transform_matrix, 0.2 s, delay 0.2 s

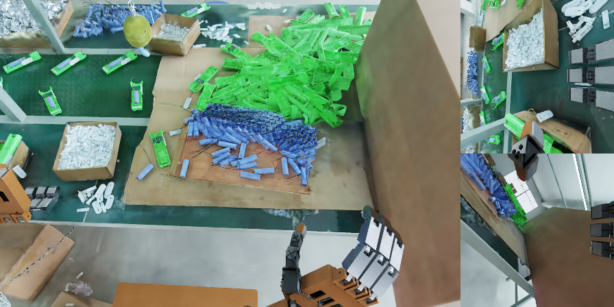R 327 -425 158, 94 3 -34, -3 100 0, 114, tips -129 -30 147, -226 -162 111, -204 -195 108, -176 -221 96. L 478 475 119, 95 19 -25, -3 -73 -68, 79, tips -134 50 136, -171 140 127, -146 168 126, -119 192 115. Camera 65 -226 884, 56 5 -83, 5 -100 -3
right matrix: -0.340 -0.032 0.940 0.327 -0.007 0.999 0.031 -0.425 -0.940 0.004 -0.340 0.158; gripper: 0.114; thumb: -0.129 -0.030 0.147; index: -0.226 -0.162 0.111; middle: -0.204 -0.195 0.108; ring: -0.176 -0.221 0.096
left matrix: 0.316 -0.029 0.948 0.478 -0.652 -0.733 0.195 0.475 0.689 -0.680 -0.250 0.119; gripper: 0.079; thumb: -0.134 0.050 0.136; index: -0.171 0.140 0.127; middle: -0.146 0.168 0.126; ring: -0.119 0.192 0.115

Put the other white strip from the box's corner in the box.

right matrix: -0.340 -0.032 0.940 0.325 -0.007 0.999 0.031 -0.426 -0.940 0.004 -0.340 0.157; ring: -0.175 -0.220 0.096
left matrix: 0.315 -0.028 0.949 0.479 -0.649 -0.735 0.194 0.473 0.692 -0.677 -0.250 0.125; gripper: 0.078; index: -0.170 0.140 0.127; middle: -0.145 0.168 0.126
